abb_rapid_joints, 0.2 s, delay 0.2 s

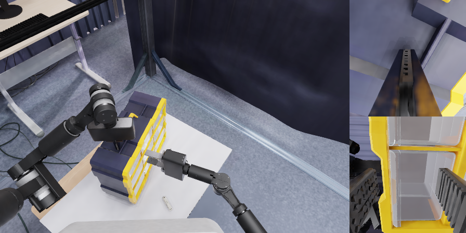R joints -86 83 60 -93 90 38 6, 471 38 276, 39 92 -4, 1 -5 -100, 50. L joints -133 -94 144 -99 -39 123 -72, 495 154 325, 1 -1 -100, 2 -100 1, 0. Camera 8 -25 1102, 62 -4 -78, -4 -100 2
T_ROB_R: MoveAbsJ [-85.5,83.1,60.4,-92.6,90.5,37.9,6.3], vmax, fine, tool0;
T_ROB_R: g_MoveTo 49.7;
T_ROB_L: MoveAbsJ [-133.3,-93.9,144.1,-99.5,-39.0,123.0,-72.3], vmax, fine, tool0;
T_ROB_L: g_MoveTo 0.0;

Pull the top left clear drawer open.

T_ROB_R: MoveAbsJ [-87.4,81.9,57.5,-97.1,92.0,35.9,7.8], vmax, fine, tool0;
T_ROB_R: g_MoveTo 50.1;
